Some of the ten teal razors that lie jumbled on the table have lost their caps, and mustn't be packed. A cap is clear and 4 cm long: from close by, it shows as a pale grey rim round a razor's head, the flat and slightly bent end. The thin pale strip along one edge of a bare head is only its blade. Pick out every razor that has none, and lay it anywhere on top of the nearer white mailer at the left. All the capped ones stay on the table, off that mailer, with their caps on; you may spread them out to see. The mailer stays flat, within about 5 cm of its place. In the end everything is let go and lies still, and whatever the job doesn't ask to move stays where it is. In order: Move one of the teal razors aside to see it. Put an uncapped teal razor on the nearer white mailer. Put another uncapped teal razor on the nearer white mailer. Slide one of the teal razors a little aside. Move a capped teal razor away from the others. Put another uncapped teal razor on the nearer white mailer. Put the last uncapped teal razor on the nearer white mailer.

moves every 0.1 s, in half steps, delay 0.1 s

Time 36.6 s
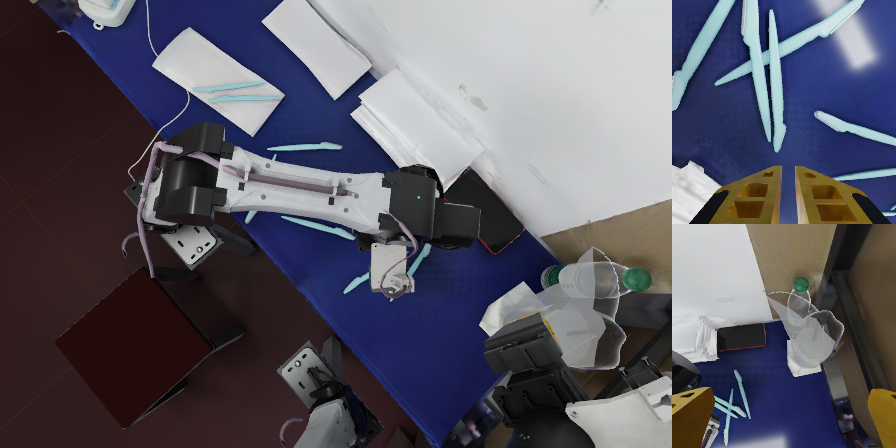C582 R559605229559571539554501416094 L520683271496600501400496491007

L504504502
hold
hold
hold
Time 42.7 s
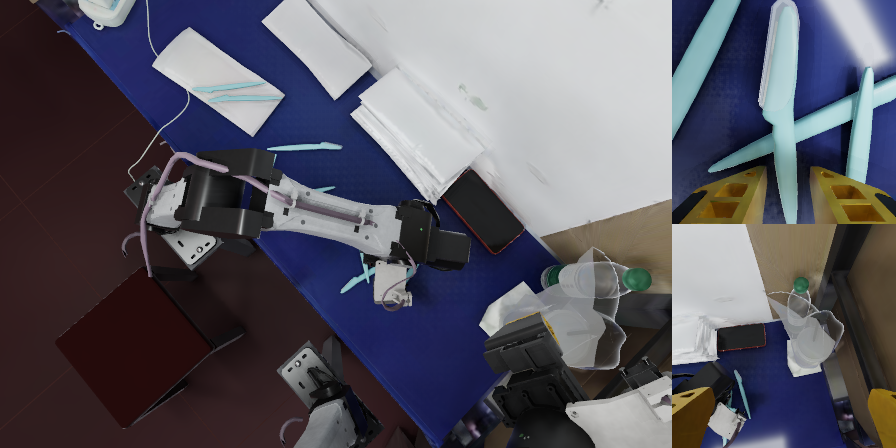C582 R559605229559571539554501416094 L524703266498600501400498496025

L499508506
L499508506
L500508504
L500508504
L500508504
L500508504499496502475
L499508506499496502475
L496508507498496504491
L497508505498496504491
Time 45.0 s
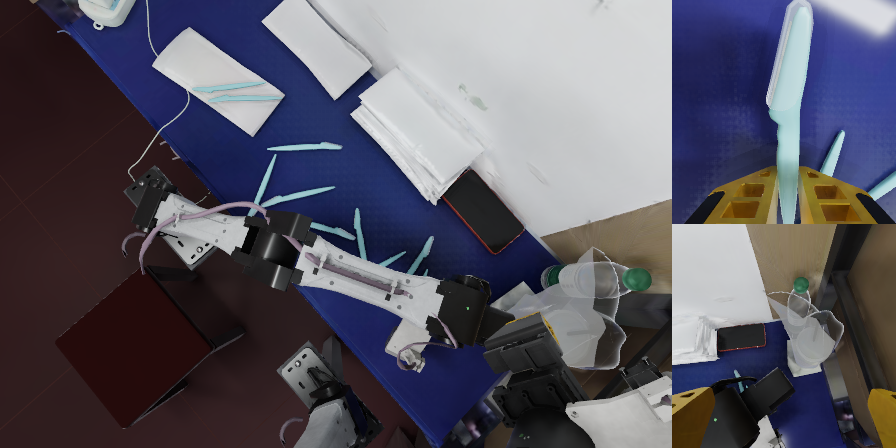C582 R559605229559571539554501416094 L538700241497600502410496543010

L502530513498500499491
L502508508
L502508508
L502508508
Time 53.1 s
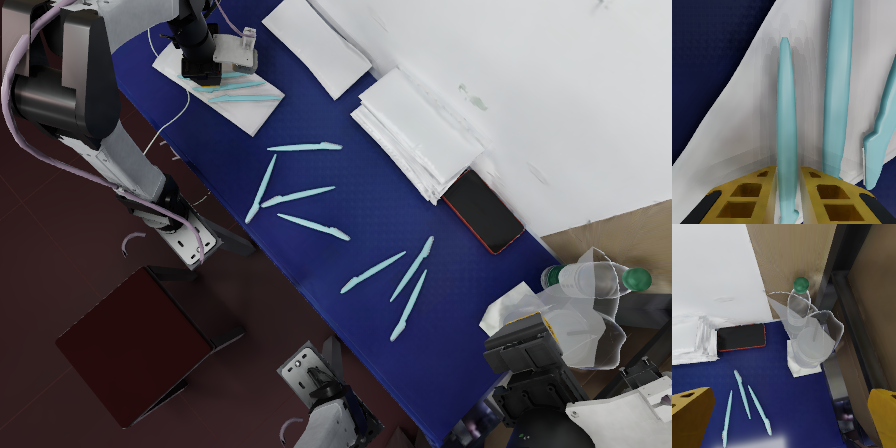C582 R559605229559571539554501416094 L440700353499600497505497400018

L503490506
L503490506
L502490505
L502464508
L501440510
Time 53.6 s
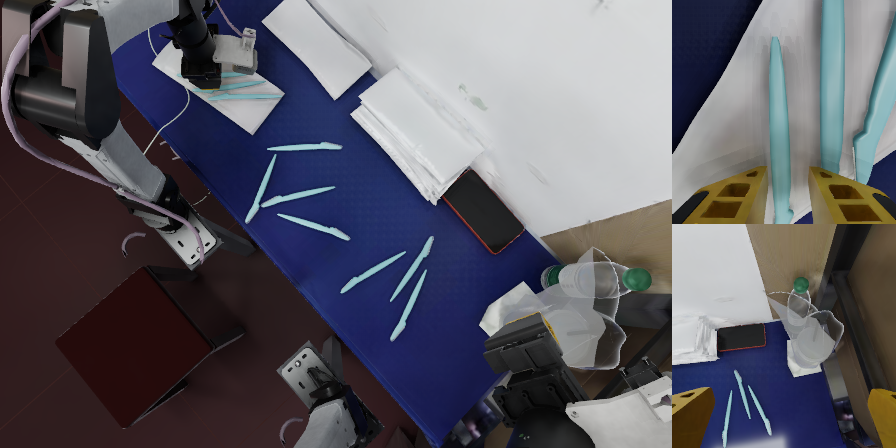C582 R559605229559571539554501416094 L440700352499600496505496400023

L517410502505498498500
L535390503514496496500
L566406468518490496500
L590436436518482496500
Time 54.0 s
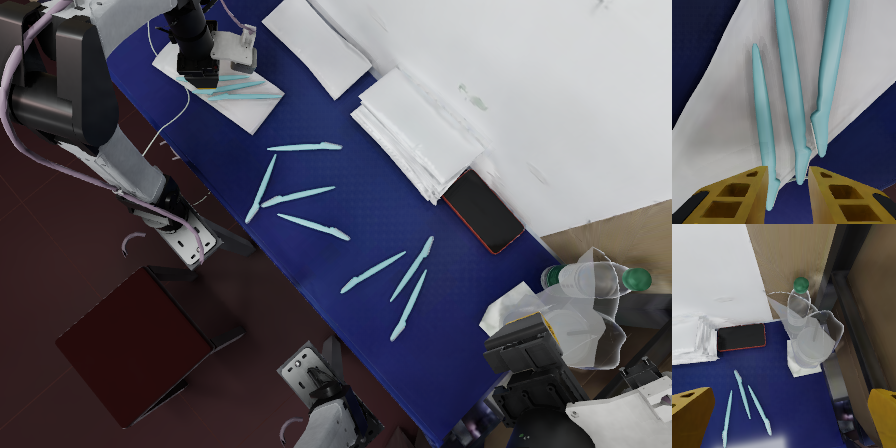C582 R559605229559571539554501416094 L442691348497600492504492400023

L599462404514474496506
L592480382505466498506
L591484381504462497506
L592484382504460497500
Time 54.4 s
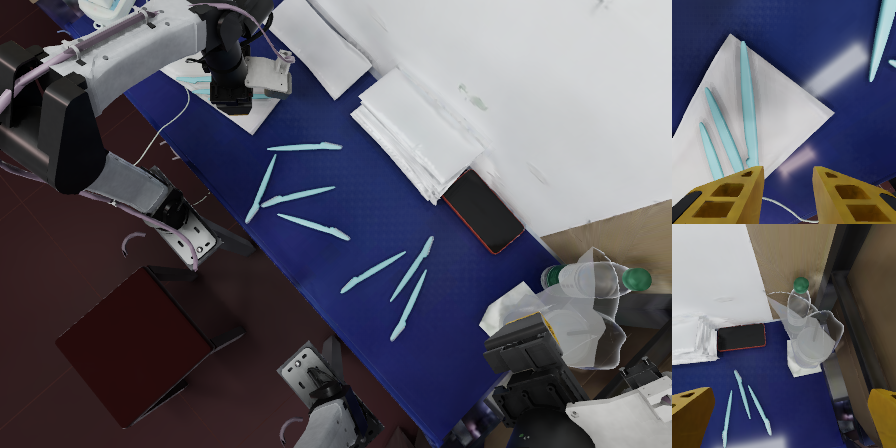C582 R559605229559571539554501416094 L459686332498600497505497400029

L591484381504456497500
L591486381504456497500
L591488381502454496500
L592488382502454496500
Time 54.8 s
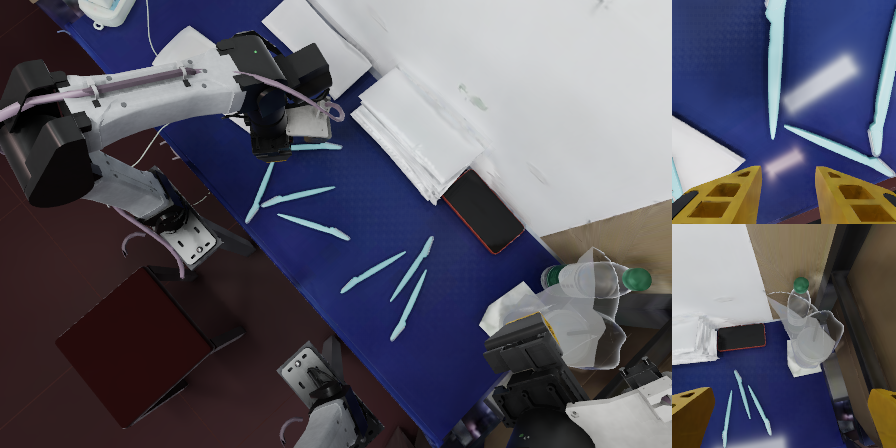C582 R559605229559571539554501416094 L475686311497600499514499401031

L600490384502454496500
L608486386504454493500
L611488385502454492500
L613488386502456492500
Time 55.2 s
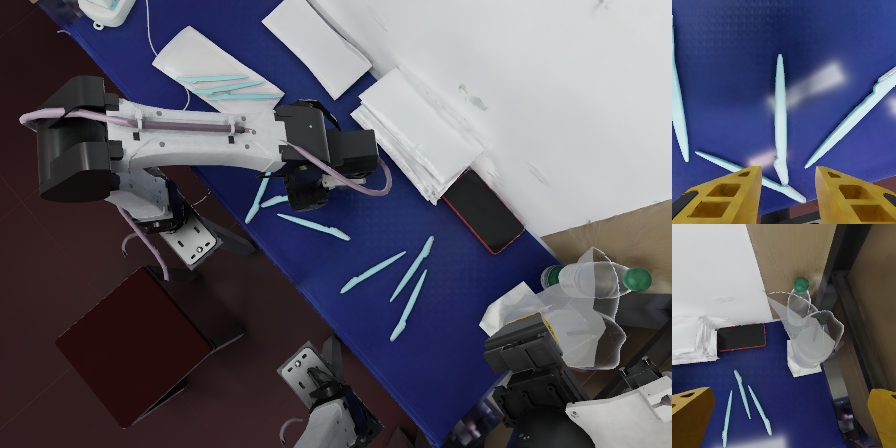C582 R559605229559571539554501416094 L489688290494600499526501403031

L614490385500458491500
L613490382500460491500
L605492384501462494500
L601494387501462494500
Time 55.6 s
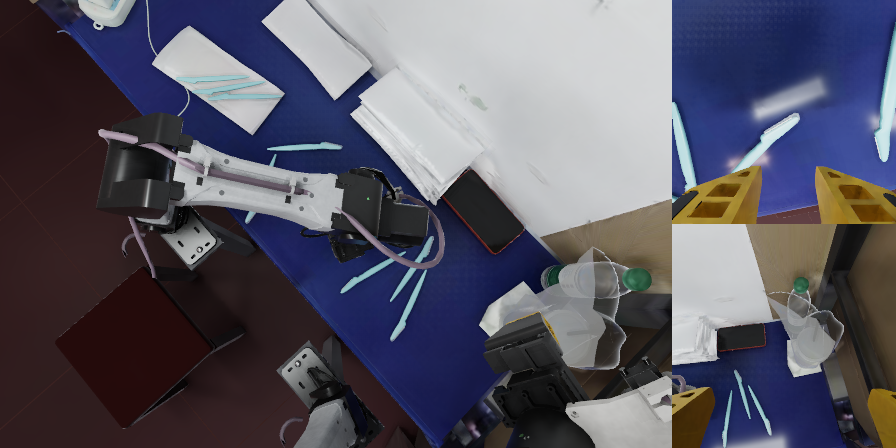C582 R559605229559571539554501416094 L507690270496600500538502407031

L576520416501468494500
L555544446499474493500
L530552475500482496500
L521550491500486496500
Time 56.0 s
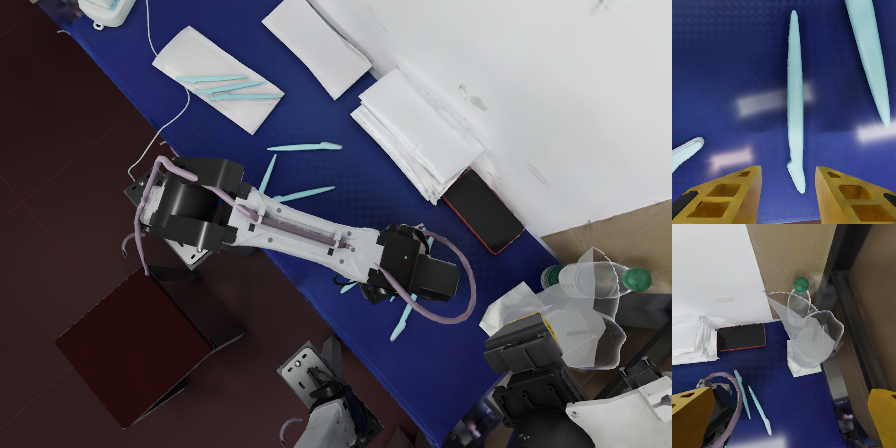C582 R559605229559571539554501416094 L517696256496600500547502412031

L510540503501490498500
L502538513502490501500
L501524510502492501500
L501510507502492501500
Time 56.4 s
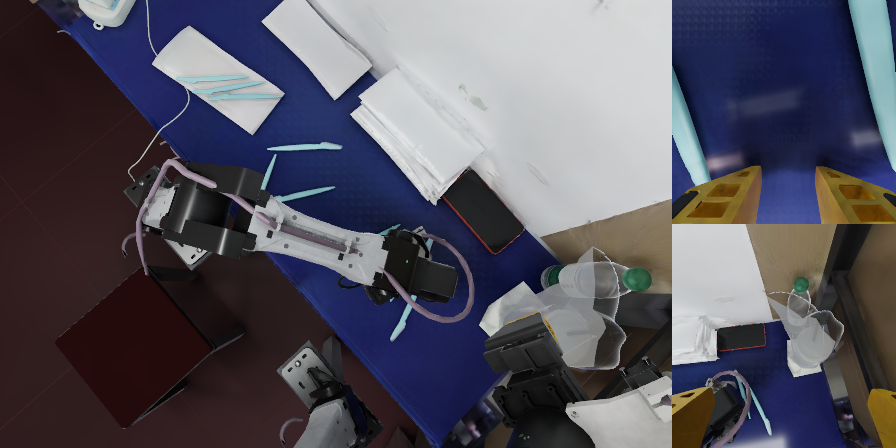C582 R559605229559571539554501416094 L519703255498600499550500413031

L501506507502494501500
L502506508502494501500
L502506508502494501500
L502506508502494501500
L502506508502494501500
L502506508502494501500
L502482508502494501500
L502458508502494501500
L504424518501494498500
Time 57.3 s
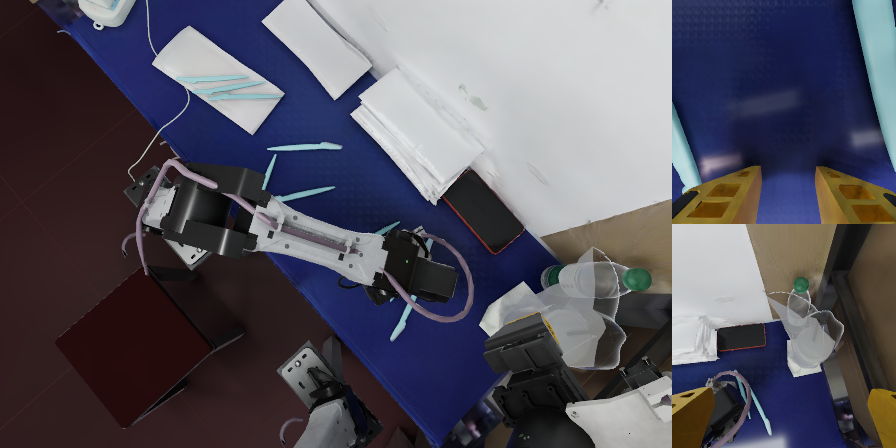C582 R559605229559571539554501416094 L518703255496600500550502414031

L518392526499494493500
L519402565499492486500
L517422601497494480500
L509472592498496483500
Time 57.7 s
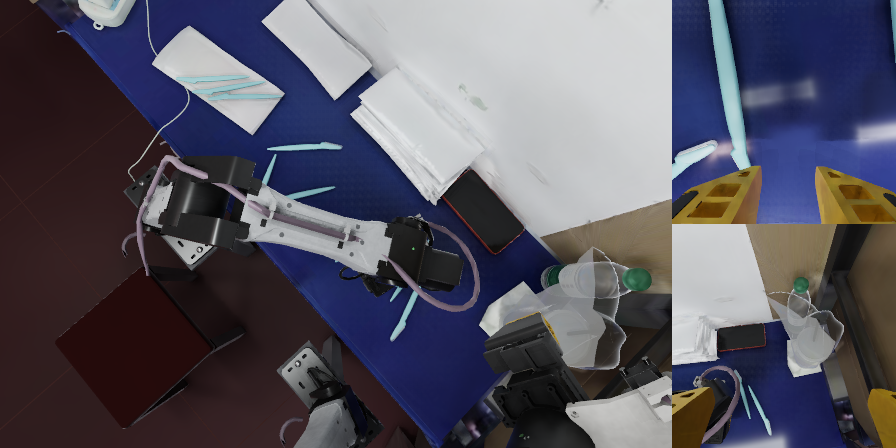C582 R559605229559571539554501416094 L516695262492600500553505416032

L500522562499502490500
L498544524500506496500
L498542508501506498500
L501534498
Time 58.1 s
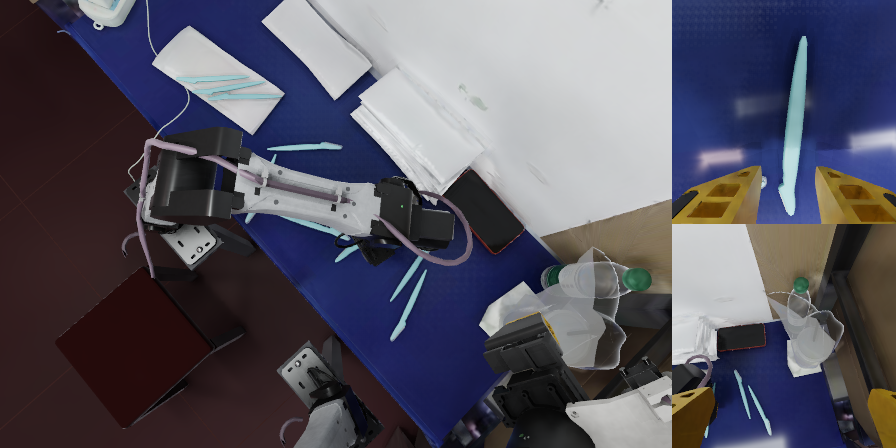C582 R559605229559571539554501416094 L516699271497600499555501416032

L498534495502504501500
L497524496
L499512497
L501506498
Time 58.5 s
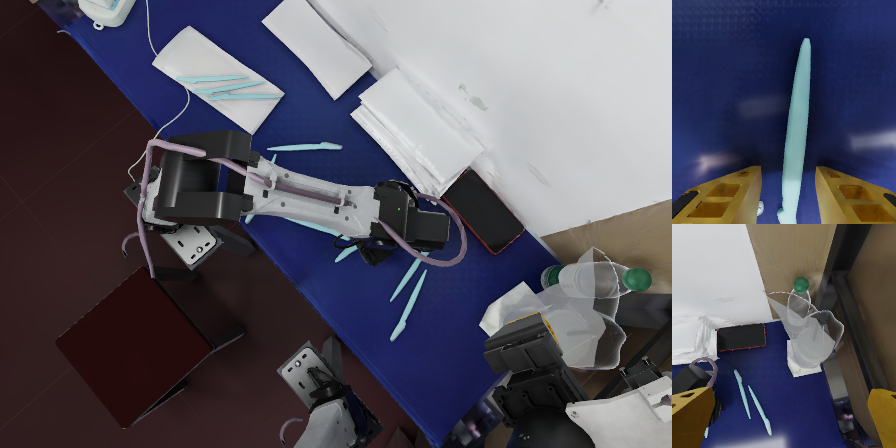C582 R559605229559571539554501416094 L516703271498600499554501416032

L501506498
L501506498
L501506498
L501506498
L501506498
L501506498501502498469
L501506498501502498469
L497506501502502501490
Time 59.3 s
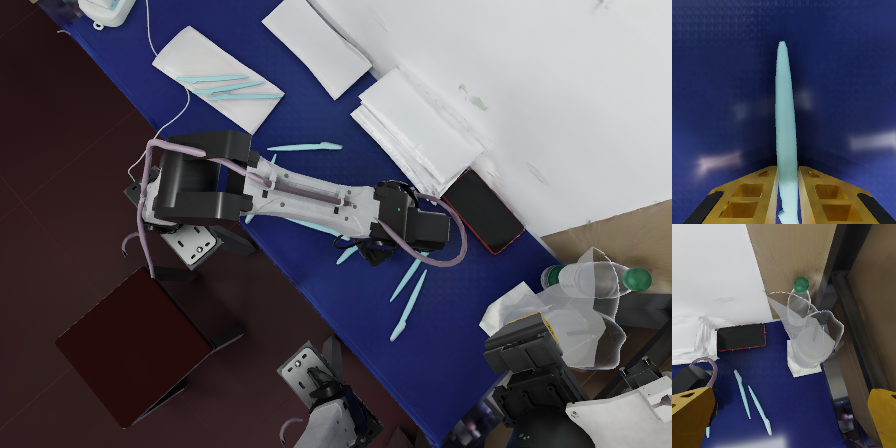C582 R559605229559571539554501416094 L517703271499600499554500416011

L496502500504502502491
L496502500504502502491
L496502500502502501491
L496478498
L496452498
L493418505
L502384513499504493491
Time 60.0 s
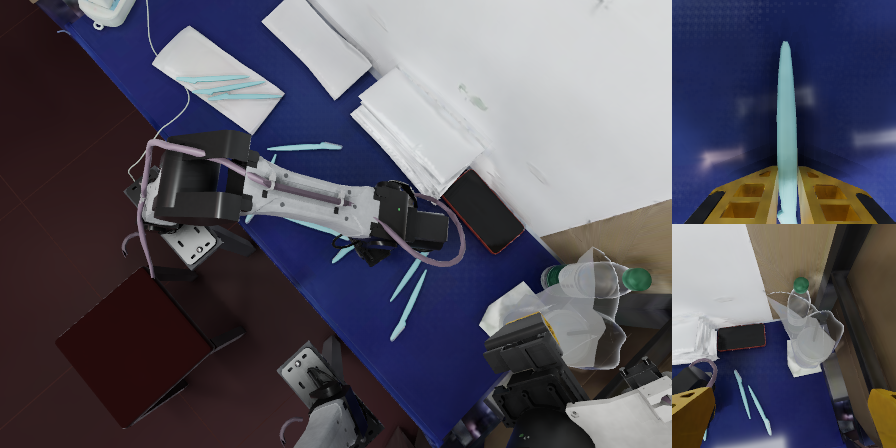C582 R559605229559571539554501416094 L514702272493600500554504416010

L487386545500510484491
L465400576498516478491
L427430608500518484491
L405458619500522491491
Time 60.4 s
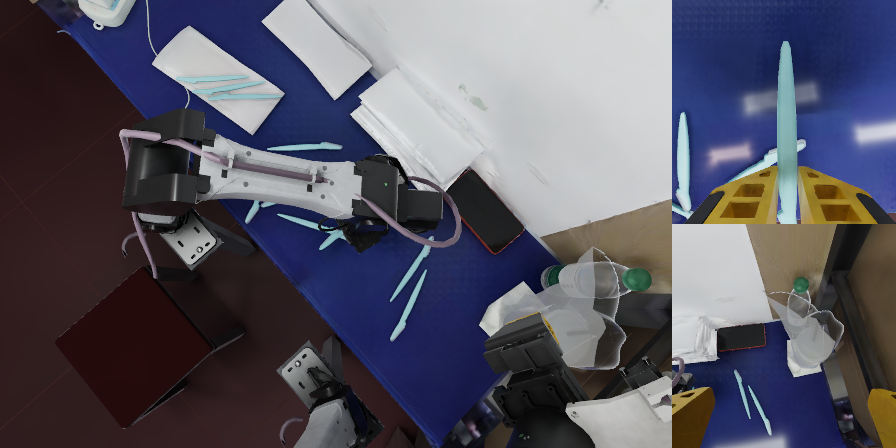C582 R559605229559571539554501416094 L507690279495600499551502414010

L401470617501526494491
L404472616502530492491
L407472615503532490491
L404474616503534490491
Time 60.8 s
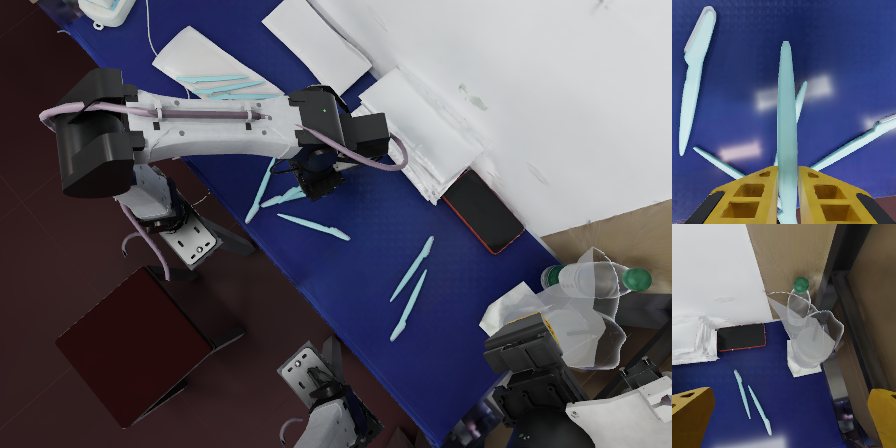C582 R559605229559571539554501416094 L489688298494600497546500411010

L403476618503536490491
L401480617505538491491
L400482616506538494491
L399484613506540494491
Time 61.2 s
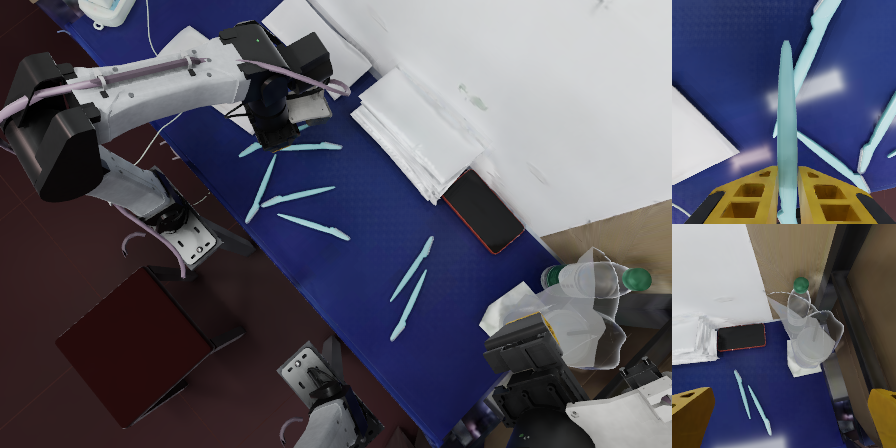C582 R559605229559571539554501416094 L472686318496600496539498408010

L396486614506540494491
L394488613506542497491
L397490617506542497491
L399492625508542498491
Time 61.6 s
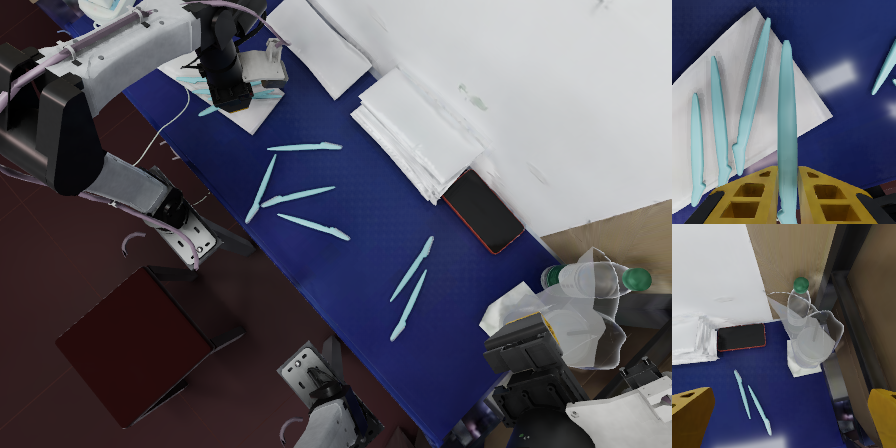C582 R559605229559571539554501416094 L453687336498600495529495404010

L404490630511540497491
L404486628510540499491
L421504605510534499491
L439524585509530500491
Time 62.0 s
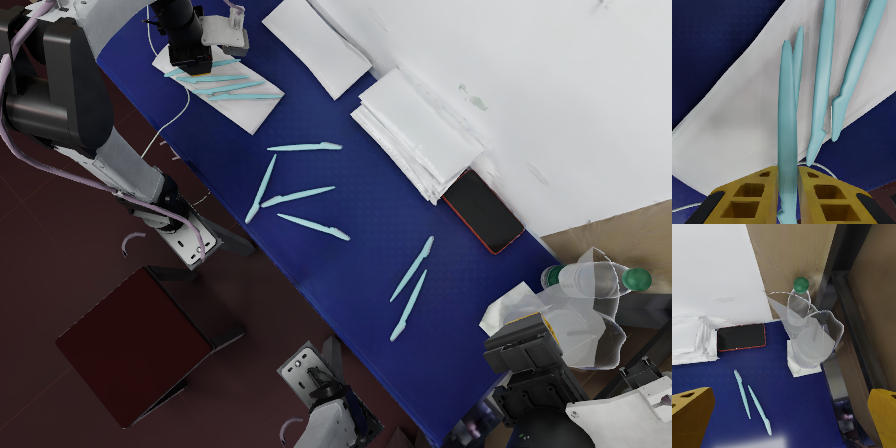C582 R559605229559571539554501416094 L436689354500600495517495402010

L466538550506522501491
L483540534506514501491
L494532519504510500491
L498532504499506502491
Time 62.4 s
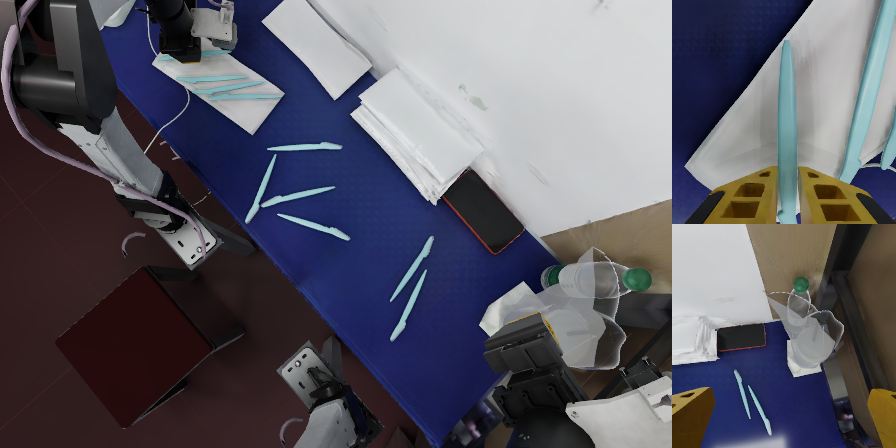C582 R559605229559571539554501416094 L431696363500600498507498400010

L498520499
L497508501
L498500504
L498498504
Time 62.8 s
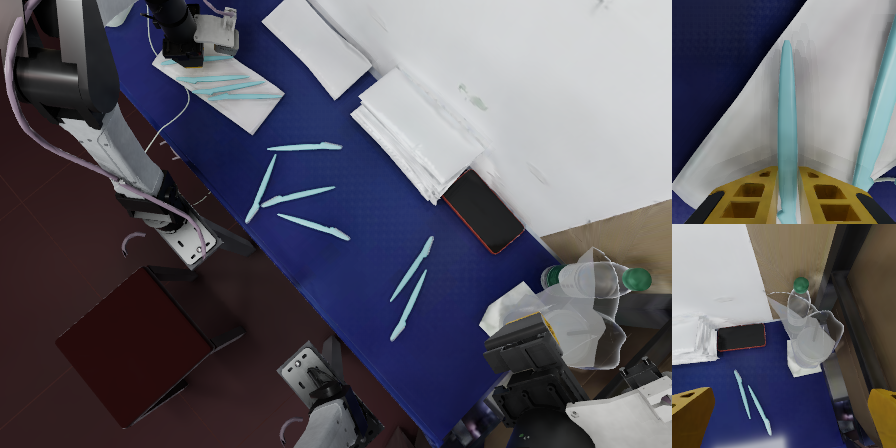C582 R559605229559571539554501416094 L431700362500600497505497400010

L498498504
L498498504
L498498504
L498498504
L498498504
L498498504
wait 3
L501498503503500499514
L501498503503500499514
L500498500501500498511
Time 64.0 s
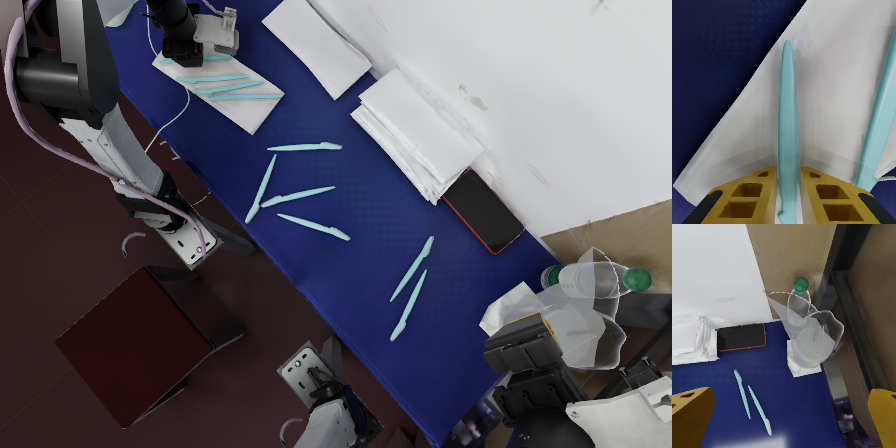C582 R559605229559571539554501416094 L431700363499600498505498400017

hold
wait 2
L500474500
L500450500
L499410506503498499513
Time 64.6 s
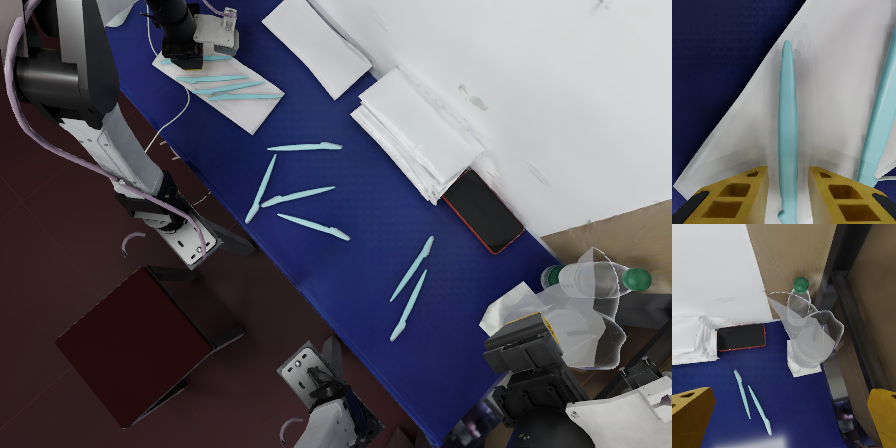C582 R559605229559571539554501416094 L431699362499600496504496400023

L499376522510498499513
L491358520515498497531
L483358511518498496525
L482386504515498497512
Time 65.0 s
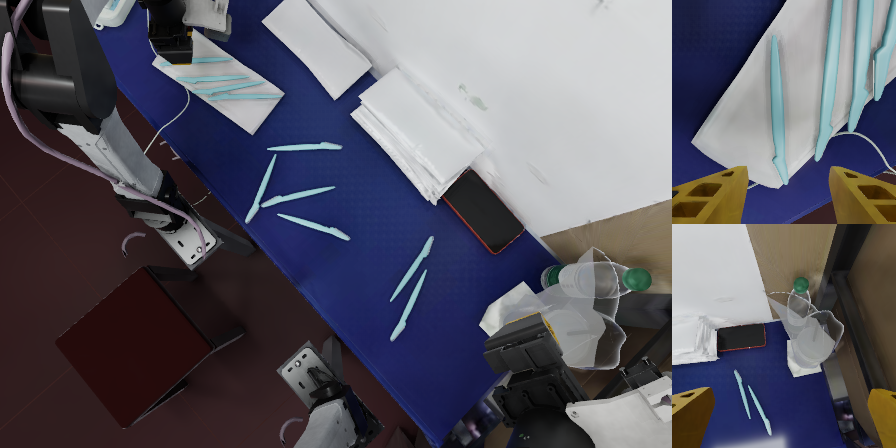C582 R559605229559571539554501416094 L430684360499600492505492400054

L491412504515500497500
L499444506513502498500
L499460506510500499500
L499468506510500499500
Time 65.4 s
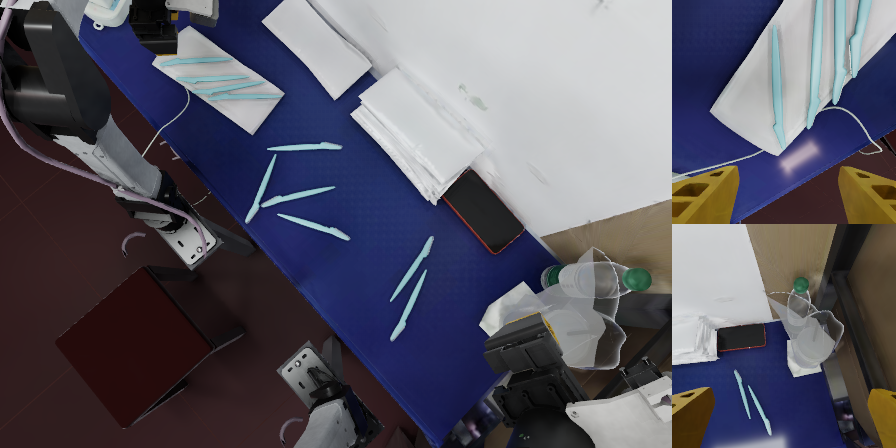C582 R559605229559571539554501416094 L429675360499600495504495400060

L499468506510500499500
L499470506510500499500
L499470506510500499500
L499470506510498499500
L499470506510498499500
L499470506510498499500
L499470506510498499500
L499470506510498499500
L499474506508498498500
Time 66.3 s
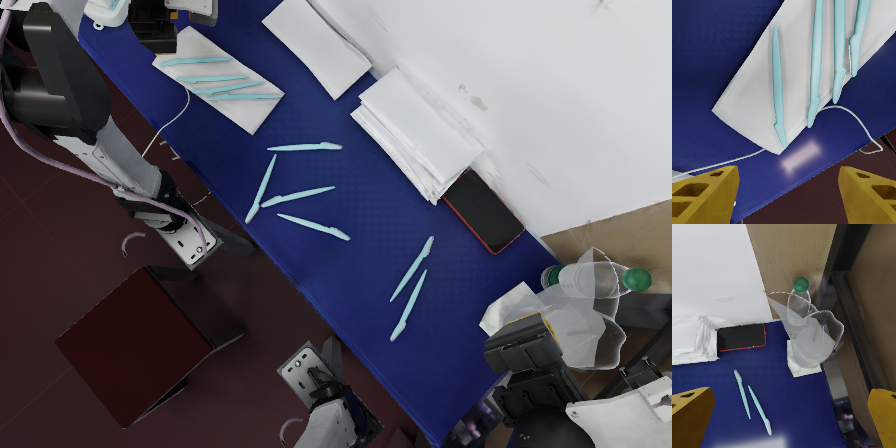C582 R559605229559571539554501416094 L429673360499600496504496400060

L498484504
L499494502
hold
hold
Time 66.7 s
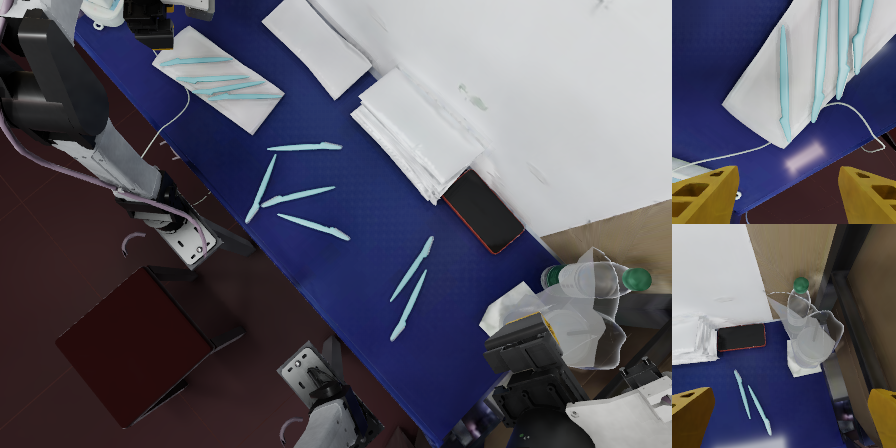C582 R559605229559571539554501416094 L428671361500600499505499400060

hold
hold
hold
hold
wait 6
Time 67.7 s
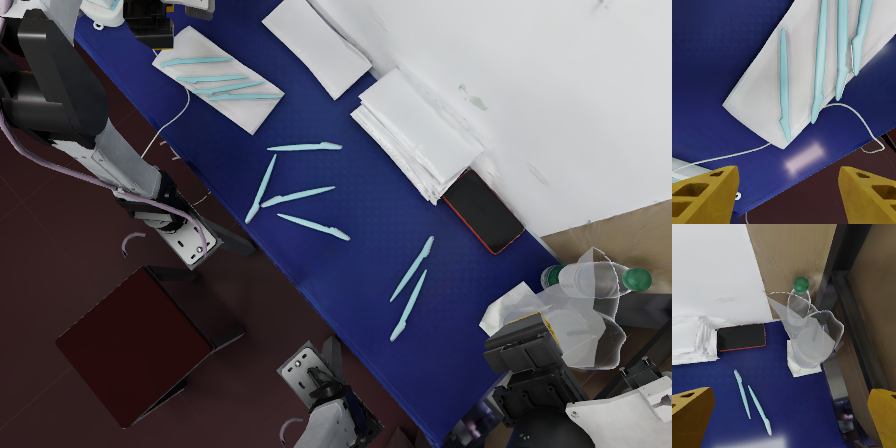C582 R559605229559571539554501416094 L428671361500600499505499400060

done
